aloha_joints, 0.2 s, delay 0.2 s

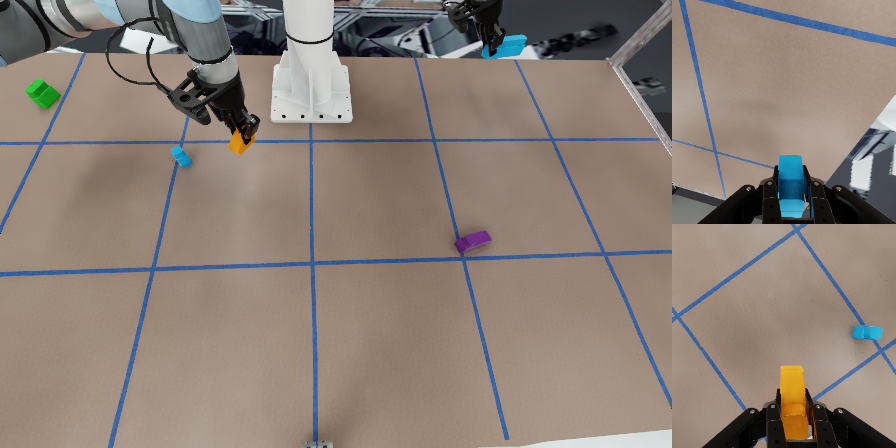R joints 26 -64 122 -106 107 108, 318 -172 158, 0 -1 -100, -60 -80 1, 31. L joints 45 -48 -146 -84 -77 -60, -36 571 145, 5 52 -86, -97 -17 -16, 32. Camera 805 4 703, -41 7 -91, 6 100 5
[0.792, -0.842, -2.553, -1.461, -1.349, -1.046, 0.36, 0.446, -1.117, 2.123, -1.854, 1.864, 1.877, 0.36]

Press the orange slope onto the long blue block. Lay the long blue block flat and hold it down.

[0.366, -1.040, -2.499, -1.499, -1.542, -1.557, 0.17, 0.446, -1.117, 2.123, -1.854, 1.864, 1.877, 0.17]
